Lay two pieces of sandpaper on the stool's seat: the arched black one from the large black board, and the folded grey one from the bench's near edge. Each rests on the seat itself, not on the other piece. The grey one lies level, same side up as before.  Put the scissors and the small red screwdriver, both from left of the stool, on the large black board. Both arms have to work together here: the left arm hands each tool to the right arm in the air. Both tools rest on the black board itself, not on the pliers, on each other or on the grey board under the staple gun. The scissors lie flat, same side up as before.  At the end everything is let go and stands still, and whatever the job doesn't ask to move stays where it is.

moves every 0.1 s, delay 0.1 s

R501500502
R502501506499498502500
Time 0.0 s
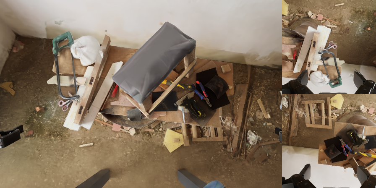C575 R620643262498589545400498500088 L390642263501590544400500501087

R505502514498496504500
R507503522496493506500
R510506529495491507500
R511509536495489509500
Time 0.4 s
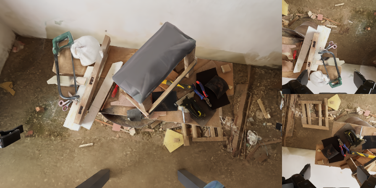C575 R621644267491590542400492494088 L390642263501590544400500501087

R513514542495488511500
R515519548494488512500
R515526553494487513500
R515533557494486514500
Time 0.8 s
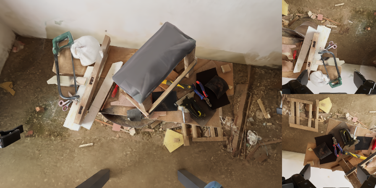C575 R626650282473591532404478481088 L390642263501590544400500501087

R514541559494486516500
R513548559494486516500
R511556559495487517500
R508563557496488517500
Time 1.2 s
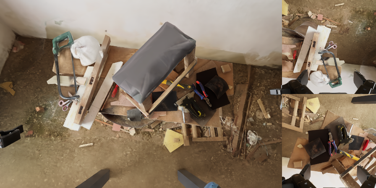C575 R631665304451585519415458467088 L390642263501590544400500501087

R505568554496489517500
R501572550496490516500
R498574545496491516500
R495574539497493515500
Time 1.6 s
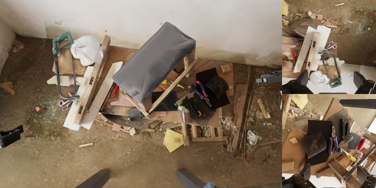C575 R633690323432573507431440459088 L390642263501590544400500501087

R493571533497494514500
R492566527498495512500
R491559522498495510500
R492549516498497508500
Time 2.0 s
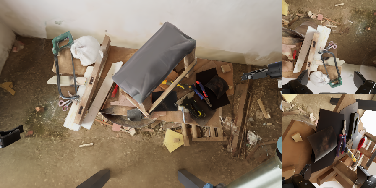C575 R631715334420560499446428457088 L390642263501590544400500501087

R493537511498498506500
R495522506499499504500
R497510503
R499503501
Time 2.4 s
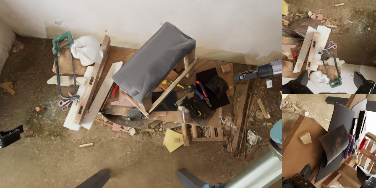C575 R629727338416555496452423457088 L390642263501590544400500501087

hold
hold
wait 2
R498502501500500500487
R496504501500500500487
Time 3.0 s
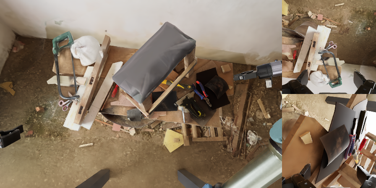C575 R628728338416554496452423457088 L390642263501590544400500501087

R494506501500500500470
R493508500500500500482
R493508500500500500466
R493508500500501500481
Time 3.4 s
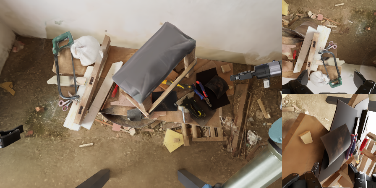C575 R626730338416554496452423457058 L390642263501590544400500501087

R492508500500501500468
R491509500500501500483
R490507500500500500483
R489507500
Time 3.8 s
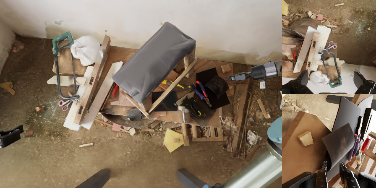C575 R624733338416554496452423457026 L390642263501590544400500501087

R490506500
R491506500
R492505499
R492504499
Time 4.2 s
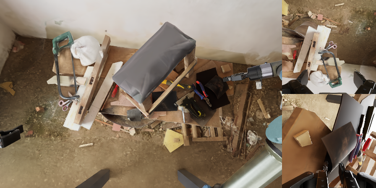C575 R620735338416554496452423457023 L390642263501590544400500501087

R496502499500500500477
R499500500500500500477
R500499500501500500478
R500499500500500500486
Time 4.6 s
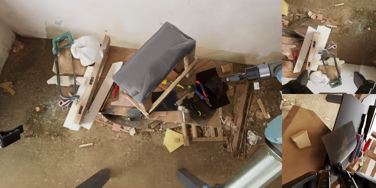C575 R619737338416554496452423457014 L390642263501590544400500501087

R500499500500500500486
R501498500500500500486
hold
hold
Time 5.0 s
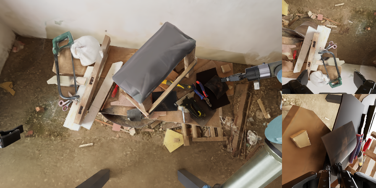C575 R619736338416554496453423457014 L390642263501590544400500501087

hold
hold
R500497500
R500494500
R500490500
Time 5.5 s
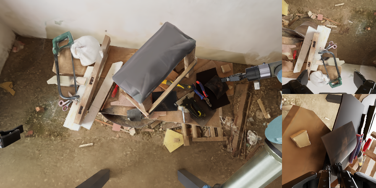C575 R619736338416554496453423457014 L390642263501590544400500501087

R500487500
R500485501
R500485501
R500485501
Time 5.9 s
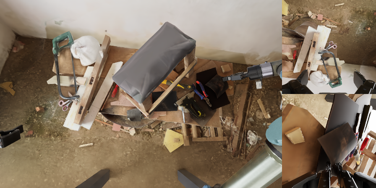C575 R619732338416554496453423457014 L390642263501590544400500501087

R500485500
R500487501
R500490501
R500494501
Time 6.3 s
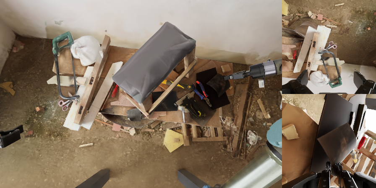C575 R619727338416554496453423457014 L390642263501590544400500501087

R500497500
hold
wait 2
R498496501500501499490
R492485502499502498490
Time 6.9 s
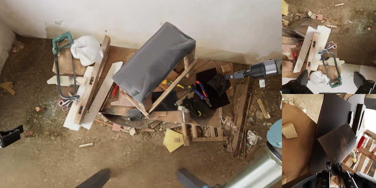C575 R619726338416554496452423457014 L390642263501590544400500501087

R483470502499504496490
R473454502498506494490
R465441500498509493490
R457431497498511492490
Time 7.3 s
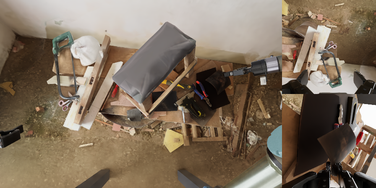C575 R612714339419559500446425461014 L390642263501590544400500501087

R450425491499512493490
R445421485500513494490
R442420479500514495490
R442423473501514497490
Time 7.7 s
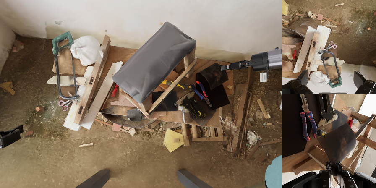C575 R594686336425566512434430471014 L390642263501590544400500501087

R443428469501513498490
R447436465502512500490
R452445466502510501490
R460456468502509502490
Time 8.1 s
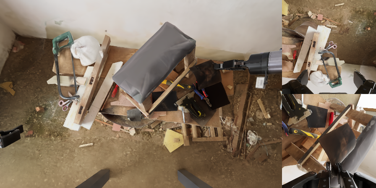C575 R574660324430567525429432481014 L390642263501590544400500501087

R470468475501506502490
R482481483500504501490
R492493493
R497499498
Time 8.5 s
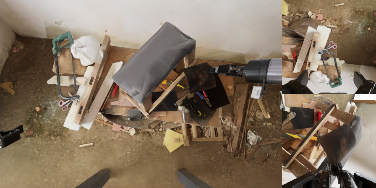C575 R564649316431565531429431486014 L390642263501590544400500501087

hold
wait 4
R497501510
R487501536
R471504570500500499490
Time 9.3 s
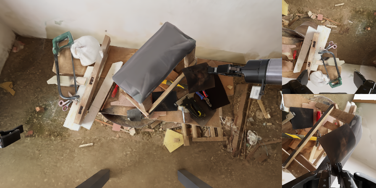C575 R563649318431565531429431486014 L390642263501590544400500501087

R453511593
R439519596500501499490
R437523581
R452519554500501501490
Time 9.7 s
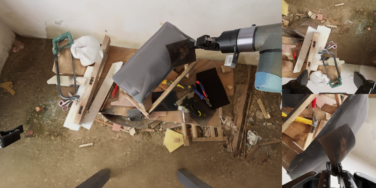C575 R546653349432566531428432486014 L390642263501590544400500501087

R477510525
R495503507
hold
hold
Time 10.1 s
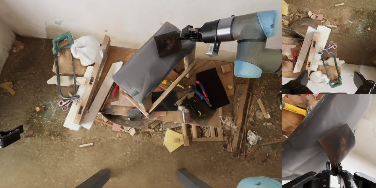C575 R537657358431565532429431487014 L390642263501590544400500501087

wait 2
R500503500
R500505500
R500508500
R500509500
R500509500
R500508500
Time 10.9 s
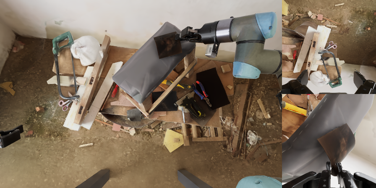C575 R537659359431565532429431487014 L390642263501590544400500501087

R500506500500500500523
R500503500500500500523
R500501500500500500523
R500501500500500500514
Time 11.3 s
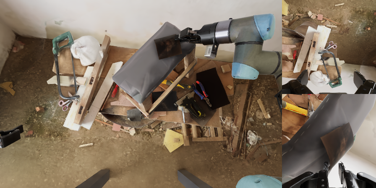C575 R537661359431565532429431487029 L390642263501590544400500501087

hold
hold
hold
hold
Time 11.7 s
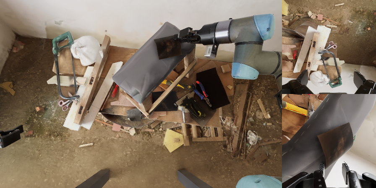C575 R537661359431565532429431487037 L390642263501590544400500501087

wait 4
R501498499
R502496499
R504493498
R505489497
R506486497
R506486497
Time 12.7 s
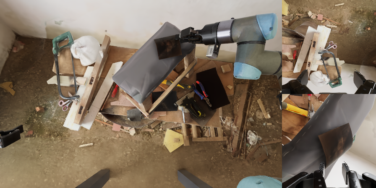C575 R539659358431565531429431487037 L390642263501590544400500501087

R505488498
R503490498
R502493499
R501495499
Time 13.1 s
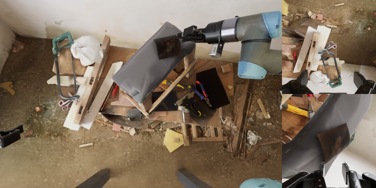C575 R540657357431565531429431487037 L390642263501590544400500501087

R500496500
R500496500
R500497500
R500497499
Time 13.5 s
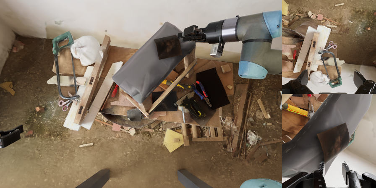C575 R540656357431565532429431487037 L390642263501590544400500501087

R500498500
R500498500
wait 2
R497500497500499499500
R490499487502496498500
R480497473505491495500
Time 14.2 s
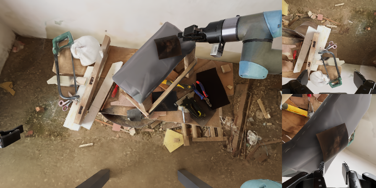C575 R540655357431566531428432486037 L390642263501590544400500501087

R470495456508486493500
R463495443510482490500
R459497430512478489500
R457498419513475488500
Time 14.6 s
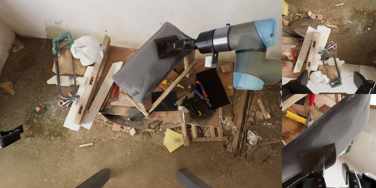C575 R529654340432569526427441466037 L390642263501590544400500501087

R458501409514472487500
R461503402515470487500
R466508397516468487500
R472511395516467488500
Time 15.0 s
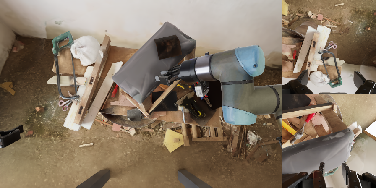C575 R514654308437576516437461432037 L390642263501590544400500501087

R479514396515467489500
R485516401514468490500
R491519407513469491500
R496520416512471492500
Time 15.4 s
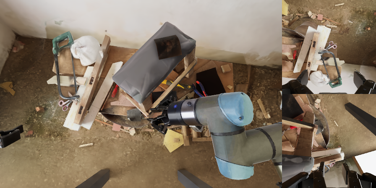C575 R507659271443582506467484407037 L390642263501590544400500501087

R500519426510475494500
R502517440508479495500
R503514455506484496500
R502510473504490497500
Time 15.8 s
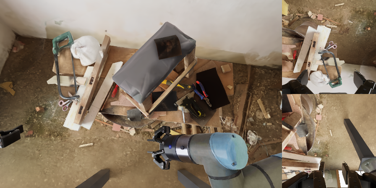C575 R506665245449586499497497400037 L390642263501590544400500501087

R501505488502496499500
R501502497
hold
hold
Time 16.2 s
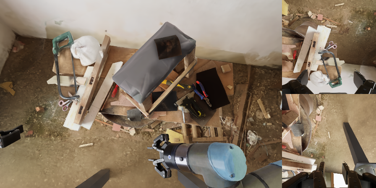C575 R507667240450587499503500400037 L390642263501590544400500501087

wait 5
L501502502
L504507510500502500500
L507515520499504499500
L510524531499507498500
L511532539499509498500
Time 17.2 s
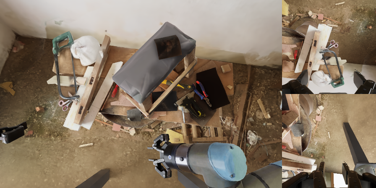C575 R507667240450587499503500400037 L391645267503590544400501504087

L512541546500511497500
L510549550500512497500
L506557551501513496500
L502564550502515497500
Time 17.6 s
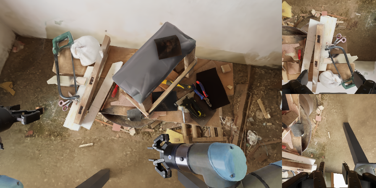C575 R507667240450587499503500400037 L395660284512589543402505518087

L498570546503515496500
L494573540504516496500
L490575533506515496500
L487575525507516497500
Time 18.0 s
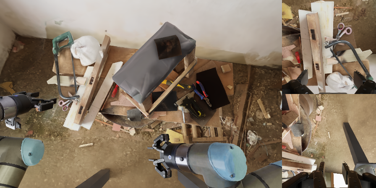C575 R507667240450587499503500400037 L395685300525586544407508537087

L485573516508515497500
L484569508508514497500
L484564501509513497500
L485558495509512497500
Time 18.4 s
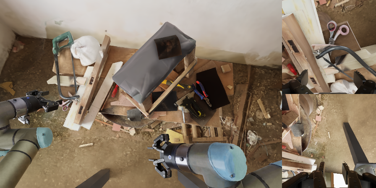C575 R507667240450587499503500400037 L389711306537581547416507554087

L487549490509510498500
L489541488508508498500
L492532488507507499500
L494524490505505499500
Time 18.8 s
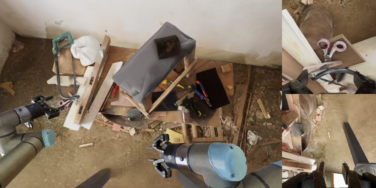C575 R507667240450587499503500400037 L385728303545574550424502565087

L496515493503503500500
L498507497
L499502499
hold
